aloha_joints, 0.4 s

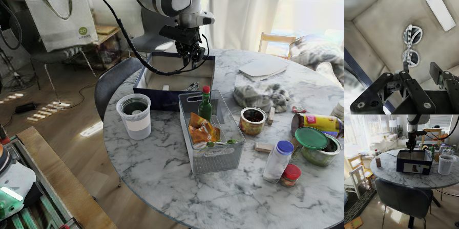R joints -4 40 -4 -82 4 125 -9, 725 -86 139, 2 1 -100, 1 100 1, 42. Camera 133 -579 569, 51 53 -68, 69 -73 -6
[-0.068, 0.691, -0.071, -1.436, 0.068, 2.174, -0.157, 0.48]

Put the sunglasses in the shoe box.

[-0.066, 0.619, -0.077, -1.363, 0.050, 2.007, -0.150, 0.99]
